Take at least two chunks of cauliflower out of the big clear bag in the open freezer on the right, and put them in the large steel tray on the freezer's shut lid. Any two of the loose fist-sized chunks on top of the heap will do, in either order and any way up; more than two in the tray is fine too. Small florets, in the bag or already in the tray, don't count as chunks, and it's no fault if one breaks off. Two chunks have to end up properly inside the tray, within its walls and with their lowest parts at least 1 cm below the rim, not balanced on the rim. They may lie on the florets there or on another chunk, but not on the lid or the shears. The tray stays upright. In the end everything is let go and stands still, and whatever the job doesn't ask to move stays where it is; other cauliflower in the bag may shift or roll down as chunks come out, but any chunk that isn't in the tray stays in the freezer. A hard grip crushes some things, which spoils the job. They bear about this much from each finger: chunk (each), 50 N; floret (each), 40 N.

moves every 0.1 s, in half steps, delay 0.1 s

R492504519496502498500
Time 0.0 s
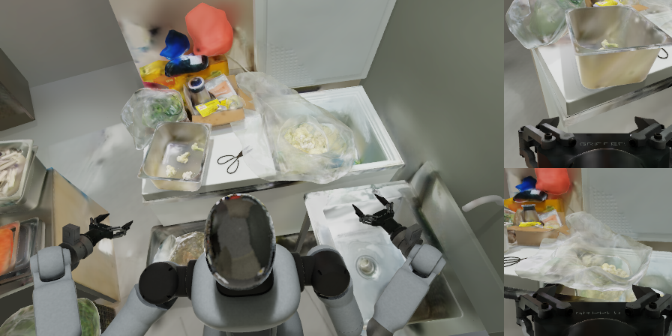C556 R603755384458522588590501543102e583769253 L374757366525558577595499470102e388723225

R486506541492506497500
R469506575484508494500e547484517
R458510600479512492500e571480533
R441514613477510488500
R438514619477512490500
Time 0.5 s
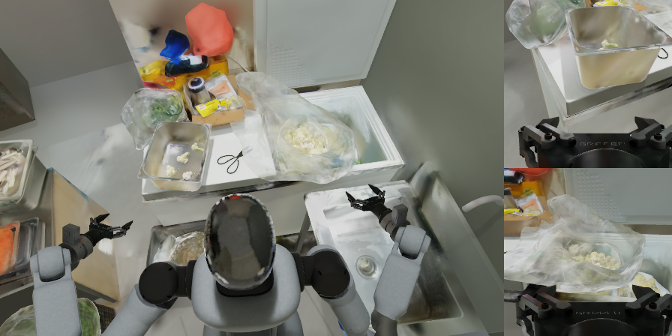C556 R600757401469534589595503532102e595763259 L374757366525558577595499470102e388723225

R439530617471512487500e694312575
R440538623467512487500e679310640
R435538630465514485500e648320697
R443536633465514485500e606290731
R451528630464518482500e543198767
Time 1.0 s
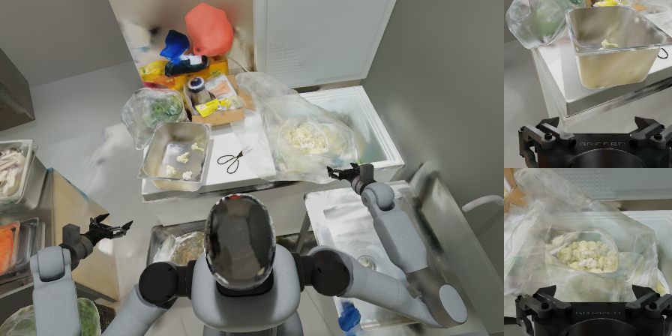C556 R586762431483555581598503519102e629725286 L374757366525558577595499470102e388723225

R470526626462524476500
R474536620466520477500e400262748
R468544620472514481500e379362711
R474552608483506488500
R483554597489502493500
